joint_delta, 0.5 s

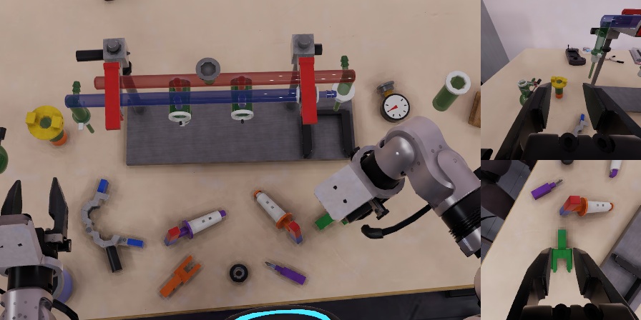R joints -65 -60 53 11 13 -3 86, 261 -122 56, -23 37 -90, 86 51 -1, 29. L joints 8 39 33 -42 -54 39 7, 287 264 160, 99 1 -16, 1 -100 1, 42. Camera 82 29 927, 28 -2 -96, -6 -100 0

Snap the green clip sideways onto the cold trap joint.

R527520508510487479463501 L500500500500500500500501
